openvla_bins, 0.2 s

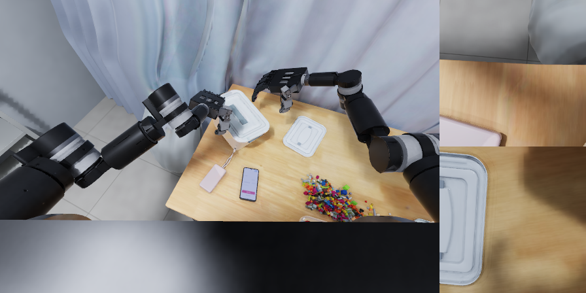R 282 -194 908, -60 69 42, 4 -50 87, 117, tips -36 84 169, 64 209 226, 65 237 201, 61 255 169. L -27 -81 822, 71 34 62, 53 33 -79, 114, tips -30 -93 164, 42 -213 209, 41 -241 184, 39 -258 152. Base. Camera 914, 0 -50 -86

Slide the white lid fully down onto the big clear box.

127 128 128 128 128 128 255 128 128 128 128 128 128 128 128 128 128 128 128 127 128 129 128 128 128 237 128 128 128 128 128 128 128 128 128 128 128 128 128 128 128
